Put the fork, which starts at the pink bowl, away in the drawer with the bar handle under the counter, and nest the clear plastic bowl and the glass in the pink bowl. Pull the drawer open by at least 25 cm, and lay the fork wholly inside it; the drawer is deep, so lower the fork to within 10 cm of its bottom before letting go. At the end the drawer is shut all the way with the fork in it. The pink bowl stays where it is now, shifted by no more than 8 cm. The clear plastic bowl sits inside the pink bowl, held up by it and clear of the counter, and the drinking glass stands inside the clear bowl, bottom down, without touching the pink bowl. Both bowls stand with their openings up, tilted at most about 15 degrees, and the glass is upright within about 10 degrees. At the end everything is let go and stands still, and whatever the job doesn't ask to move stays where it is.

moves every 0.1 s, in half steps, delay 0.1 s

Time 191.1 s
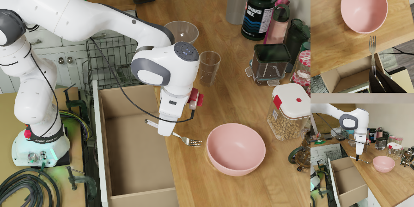C549 R503754443487599504477501403011e400652467

R414504500496506487490
R411506499495506485490
R403512498493508485490
R420506498494506487490
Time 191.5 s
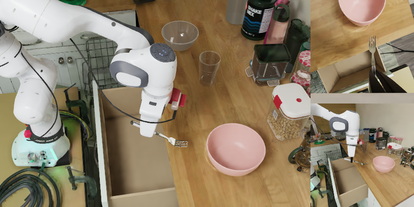C549 R492757443492600503476501403011e387653468

R426520499494506487490
R432534499496506487490
R429550495494506487490
R441568494494506489490
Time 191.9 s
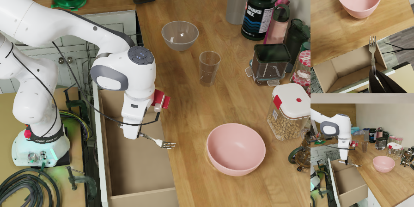C549 R482763444496600502475501403011e376656470

R456578495495506491490
R471582495496506493490
R483558493496506495490
R492560488497506499490
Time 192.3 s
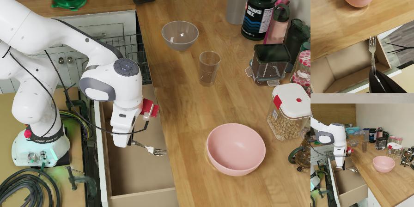C549 R477774445499600501475501403011e373657471

R499568484
R502584480
R500570479
R500576479497504503490
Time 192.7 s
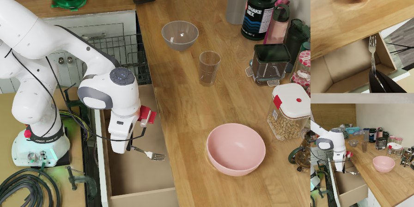C549 R476784446502600502474502403011e377655470

R502580480
R503590482
R499572484
R500576485
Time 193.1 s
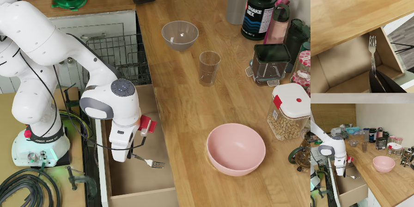C549 R476797445502600501473501404011e391653468

R502580487
R505592488
R501574491
R501582491
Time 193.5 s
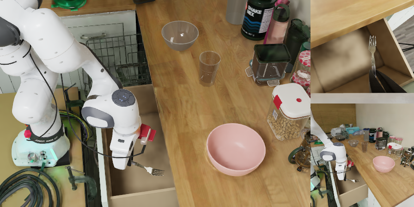C549 R476808444502600500473501404011e406653466

R504586492
R508576491
R506578487
R508578487
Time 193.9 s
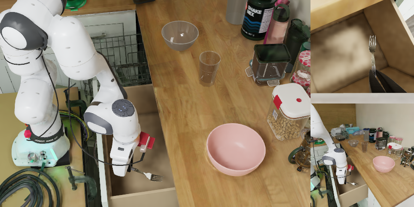C549 R475818445502600501472502404011e421655465

R511586488
R512590492
R510586491
R510580491
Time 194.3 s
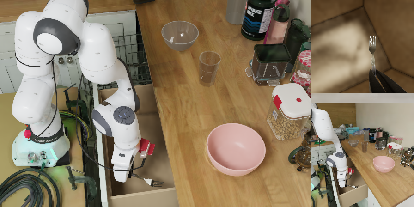C549 R475829444501600499474499404011e439662464

R510568491
R509554495
R510542499
R509534501
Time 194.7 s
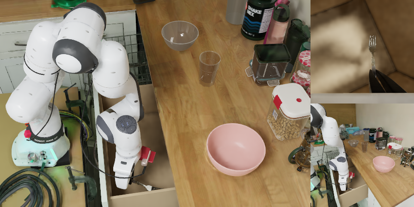C549 R475838443500600499473499404011e449669458

R509528501
R508524499
R508524499
R506524498
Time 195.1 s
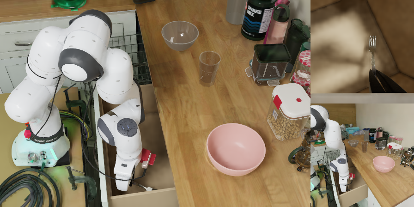C549 R475841443500600499473499404011e452672455

R506520500
R506516500
R506512500
R506508500
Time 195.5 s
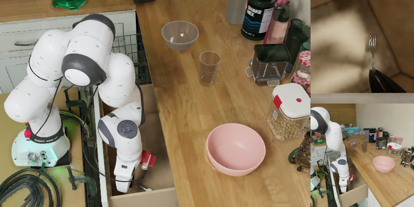C549 R475843443500600499473499404011e454674453

R506506500
R506504500
R506504500
R504504499
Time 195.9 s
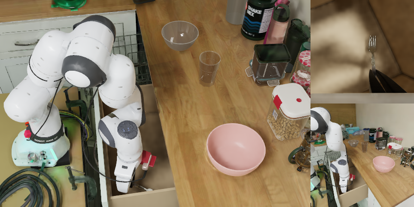C549 R476844443500600500473500404011e454675452

hold
hold
hold
hold
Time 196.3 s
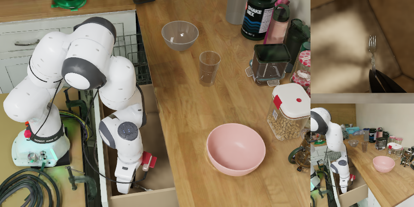C549 R476844443500600500472501404011e454675451

hold
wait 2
R500498500500500500514
R500498500500500500514
R500498500500500500510
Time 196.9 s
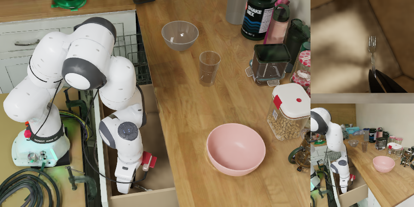C549 R476844443500600500472501404023e455675451

hold
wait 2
R500452500
R500406500
R498378501
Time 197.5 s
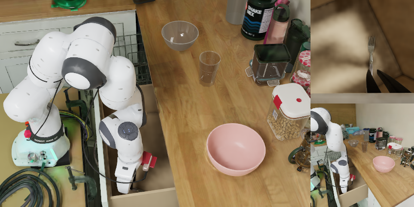C549 R476843442500600500473500404024e451672455

R499358509
R495364525
R486384534
R476398531506504500500
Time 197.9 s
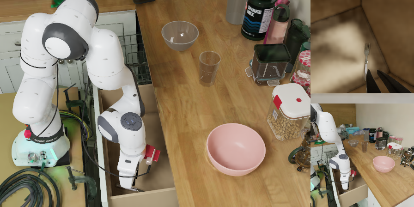C549 R479828440500600498475498403024e440662465

R476406523506504500500
R480382515504506501500
R485356513504506499500
R487336511506500498500
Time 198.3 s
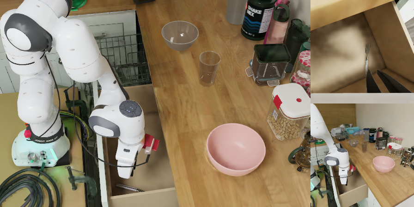C549 R478813442497600499475498403024e415655464

R488324508508492498500e243504484
R485356511511478501500e296516479
R481392512512466505500
R478432516516456510500
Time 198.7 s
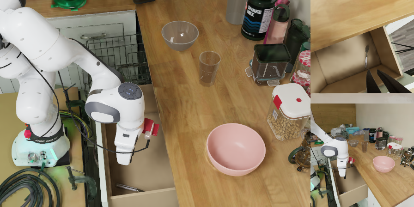C549 R476791444497600503483502402024e389653462

R480460515515452514500
R483470514514450517500
R487472513514450519500
R492476509513466513500
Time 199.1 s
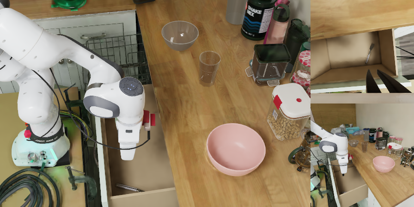C549 R473786446488599507508508401024e382655459

R497482505509482508500
R499490504506494504500
R497494505506498504500
R497494505506498504500
